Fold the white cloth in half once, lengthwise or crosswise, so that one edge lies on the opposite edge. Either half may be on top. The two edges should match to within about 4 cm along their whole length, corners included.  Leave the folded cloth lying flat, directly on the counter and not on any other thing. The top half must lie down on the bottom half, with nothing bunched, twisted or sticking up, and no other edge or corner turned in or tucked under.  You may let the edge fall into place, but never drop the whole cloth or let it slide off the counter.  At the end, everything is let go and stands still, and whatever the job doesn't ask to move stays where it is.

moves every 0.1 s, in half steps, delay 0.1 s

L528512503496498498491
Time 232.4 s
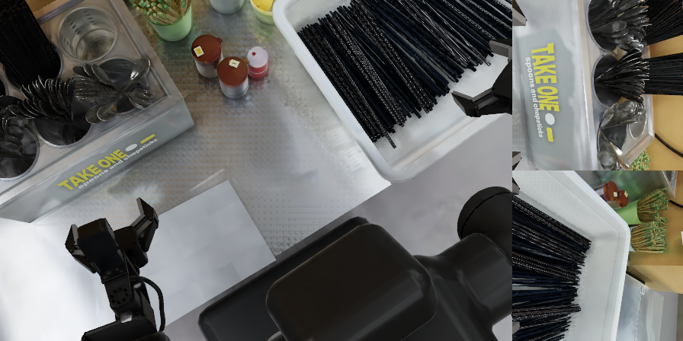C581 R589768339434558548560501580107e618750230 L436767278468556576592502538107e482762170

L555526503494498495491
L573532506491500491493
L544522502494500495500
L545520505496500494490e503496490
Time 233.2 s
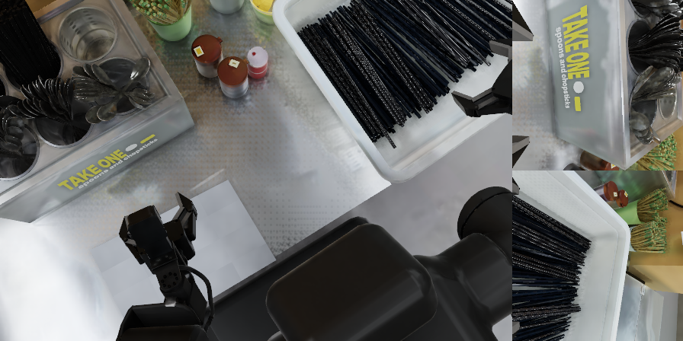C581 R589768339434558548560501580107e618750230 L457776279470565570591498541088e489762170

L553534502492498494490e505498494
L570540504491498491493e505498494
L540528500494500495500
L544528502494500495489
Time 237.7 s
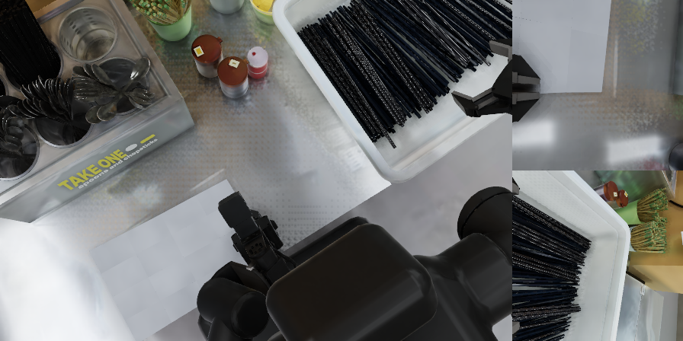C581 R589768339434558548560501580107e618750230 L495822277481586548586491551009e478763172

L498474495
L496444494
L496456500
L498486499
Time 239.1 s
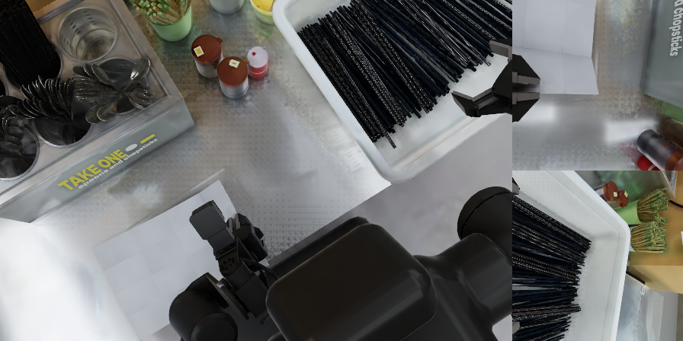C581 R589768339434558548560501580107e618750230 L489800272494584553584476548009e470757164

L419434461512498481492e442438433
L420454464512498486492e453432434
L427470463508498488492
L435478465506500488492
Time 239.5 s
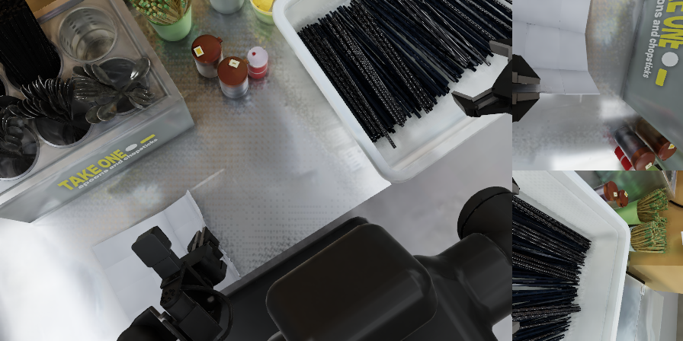C581 R589768339434558548560501580107e618750230 L475788265505579561580460545009e459745151

L432486466505498489492
L427494463505498489492
L430498462505498489492
L428508461504498493492
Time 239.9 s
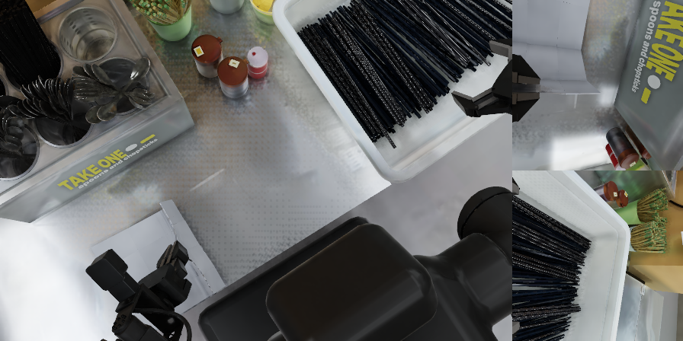C581 R589768339434558548560501580107e618750230 L461785258514574565575449542009e455732142

L430514462503498495492
L430516465502498496492
L434524466502500496492
L435532469503500495492
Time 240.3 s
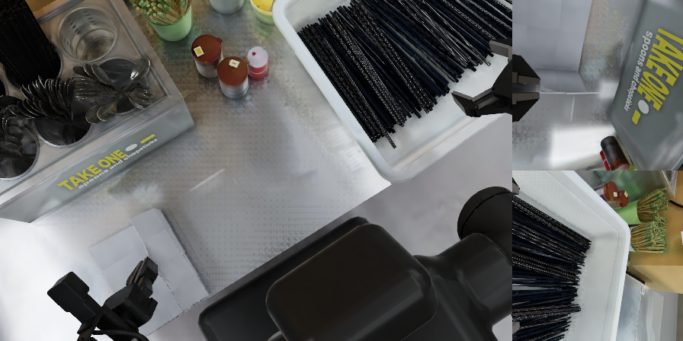C581 R589768339434558548560501580107e618750230 L450787252517572567573445540008e455727138

L437534470501498494492e499502502
L440542472501498494492e497506505
L444546478503498495492
L448548478503500495492
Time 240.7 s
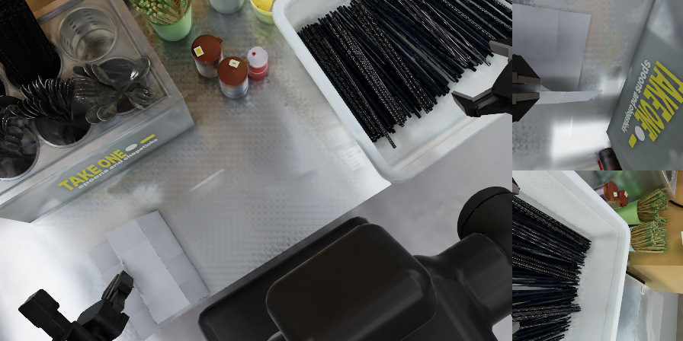C581 R589768339434558548560501580107e618750230 L438794246521570568571441539008e454727138

L455554482503500495492
L459560484503500495492
L468558488504500493492
L479538494
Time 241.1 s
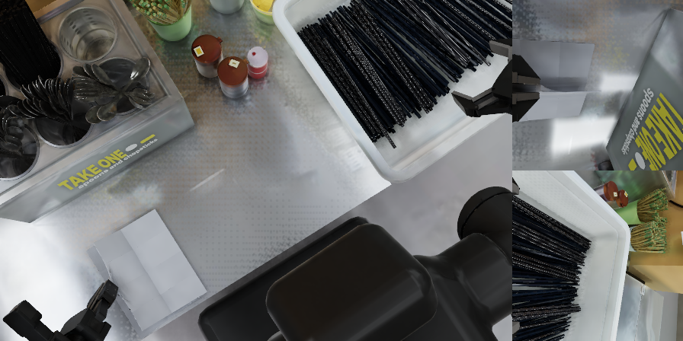C581 R589768339434558548560501580107e618750230 L430805242524567570568437537008e450728141

L488532496
L491532500504500497492
L492532498
L492526498
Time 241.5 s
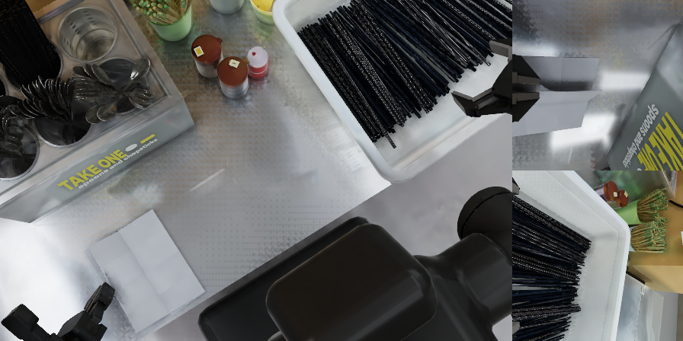C581 R589768339434558548560501580107e618750230 L427812241525566571567435536008e449730143

L494520499501500498492
L496516500
L495514502
L496512503501500498492
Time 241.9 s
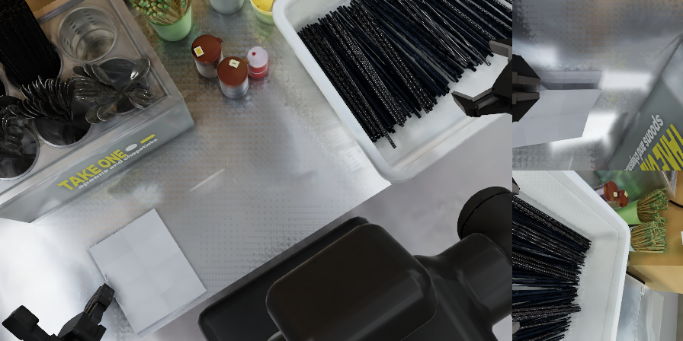C581 R589768339434558548560501580107e618750230 L426816241526565571566434536008e448732145

L496510500
L496512500
L496510500503502499492
L499504502
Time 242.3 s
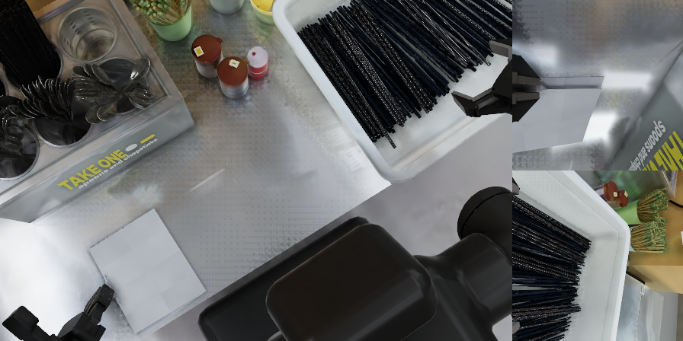C581 R589768339434558548560501580107e618750230 L426819240527564572565433535008e448733146

L496502503e505508503
Le506508501
hold
hold
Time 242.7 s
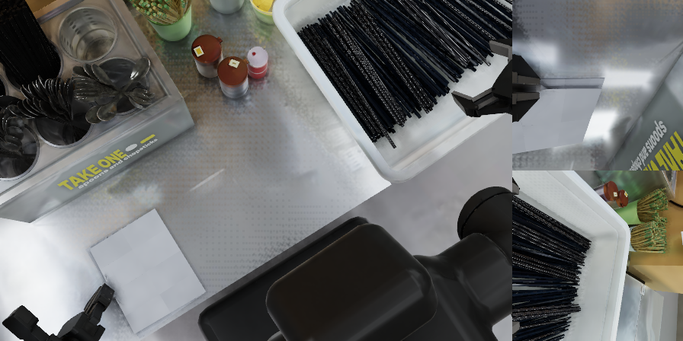C581 R589768339434558548560501580107e618750230 L425819241528564572566433535008e448734147

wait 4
L500500500500500500514
L500500500500500500514
L500500500500500500512
hold
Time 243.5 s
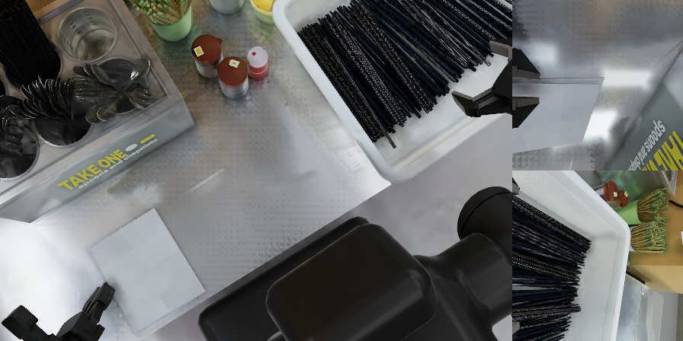C581 R589768339434558548560501580107e618750230 L425819241527564572566433535019e448734147

hold
hold
hold
L494464495500500500512
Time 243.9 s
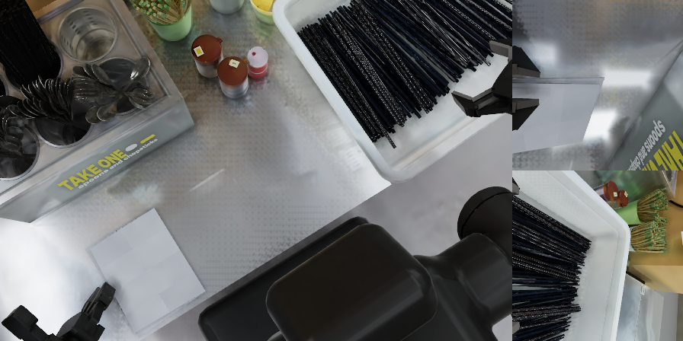C581 R589768339434558548560501580107e618750230 L425819241527564572566433535021e448733146

L487430491500500500512
L484402492499500502509
L489392490
L494432495
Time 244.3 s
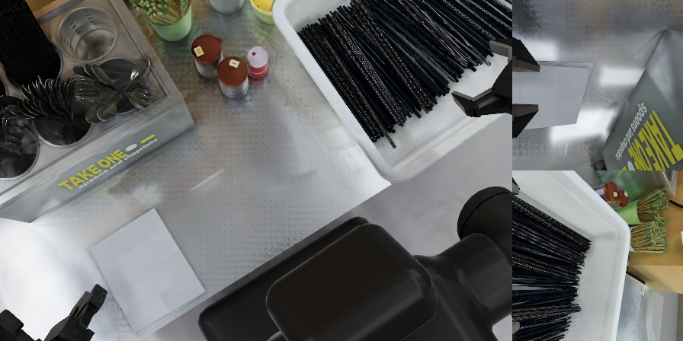C581 R589768339434558548560501580107e618750230 L423804240528564572565432535033e448728143

L497480496
L504502497
hold
hold
